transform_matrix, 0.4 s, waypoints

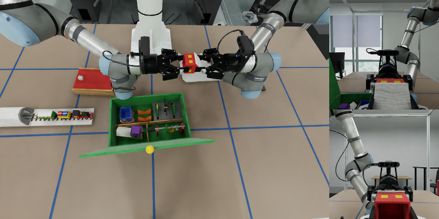R 411 135 271, 1 100 2, 100 -1 0, 57. L 411 176 271, -1 -100 -1, -100 1 0, 57. Camera 804 7 707, -41 7 -91, 6 100 5
right matrix: -0.002 1.000 0.009 0.411 -0.020 -0.009 1.000 0.135 1.000 0.002 0.020 0.271; gripper: 0.057
left matrix: -0.002 -1.000 -0.005 0.411 -0.010 0.005 -1.000 0.176 1.000 -0.002 -0.010 0.271; gripper: 0.057

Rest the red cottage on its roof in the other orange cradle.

right matrix: -0.002 1.000 0.009 0.411 -0.018 -0.009 1.000 0.135 1.000 0.002 0.018 0.271; gripper: 0.017
left matrix: -0.002 -1.000 -0.007 0.411 -0.007 0.007 -1.000 0.176 1.000 -0.002 -0.007 0.271; gripper: 0.076
